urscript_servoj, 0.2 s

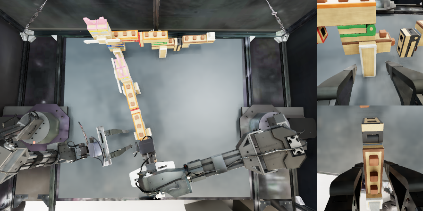R joints 18 32 -21 0 82 93, -158 2 114, -3 -3 -100, 26 -97 2, 31. L joints -35 19 66 -50 -75 5, -45 110 72, 26 -95 -17, -96 -27 0, 48. Camera 0 0 850, 11 -2 -99, 0 -100 2
servoj([0.3101, 0.5532, -0.3738, 0.0046, 1.4320, 1.6275]) # right
rq_move(110) # right
servoj([-0.6044, 0.3306, 1.1475, -0.8764, -1.3068, 0.0939]) # left
rq_move(27) # left

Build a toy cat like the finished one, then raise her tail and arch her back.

servoj([0.3134, 0.5579, -0.3896, -0.0094, 1.4298, 1.6240]) # right
rq_move(255) # right
rq_move(21) # left
